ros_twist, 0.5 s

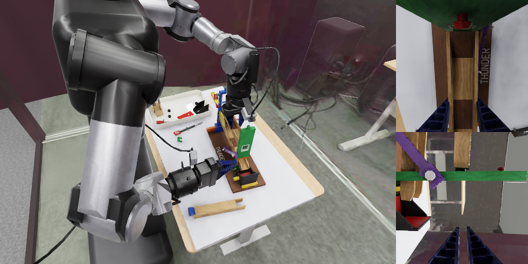R 281 -210 159, 99 13 -9, 9 3 100, 12. L 371 -58 166, -2 -19 -98, -99 11 0, 34. Camera -19 -605 821, 26 64 -72, 92 -38 0

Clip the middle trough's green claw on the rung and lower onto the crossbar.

right_twist: {linear: {x: 0.000, y: 0.000, z: 0.000}, angular: {x: 0.00, y: 0.00, z: 0.00}}
right_gripper: {position: 0.012}
left_twist: {linear: {x: 0.000, y: -0.004, z: -0.001}, angular: {x: 0.00, y: 0.00, z: 0.00}}
left_gripper: {position: 0.000}
